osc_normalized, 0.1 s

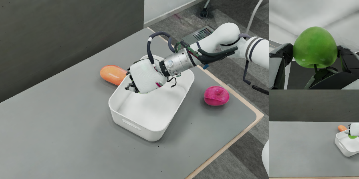R 390 -282 98, 46 -45 -77, 67 74 -4, 76, tips 33 19 156, 31 122 164, 8 64 88, -10 70 89, -30 71 85. Camera 161 222 766, 28 -54 -79, -88 -47 0

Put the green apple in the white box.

[-0.001, -0.007, -0.074, -0.003, -0.005, 0.001, 0.07, 0.000, 0.000, 0.000, 0.000, 0.000, 0.000, 0.000, 0.000, 0.000, 0.000, 0.000, 0.000, 0.000, 0.000, 0.000]
